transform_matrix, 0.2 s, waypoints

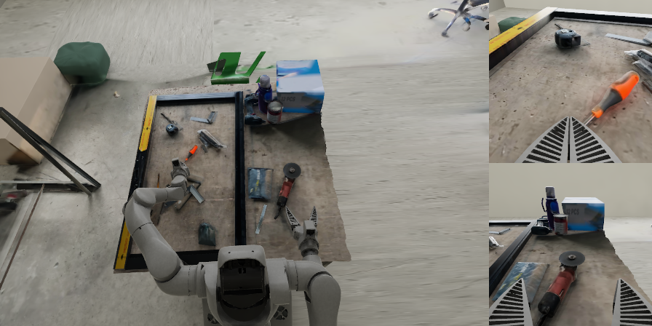R 337 -274 212, 93 -3 -37, -3 -100 0, 119. L 726 367 22, 77 19 -61, 25 -97 0, 0. Camera -116 -16 1417, 51 0 -86, -4 -100 -2
right matrix: 0.369 -0.034 0.929 0.337 -0.010 -0.999 -0.033 -0.274 0.929 0.002 -0.369 0.212; gripper: 0.119
left matrix: 0.594 0.247 0.766 0.726 0.155 -0.969 0.193 0.367 0.790 0.004 -0.614 0.022; gripper: 0.000

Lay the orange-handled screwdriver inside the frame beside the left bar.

left matrix: 0.600 0.237 0.764 0.717 0.145 -0.972 0.187 0.355 0.787 -0.001 -0.617 0.028
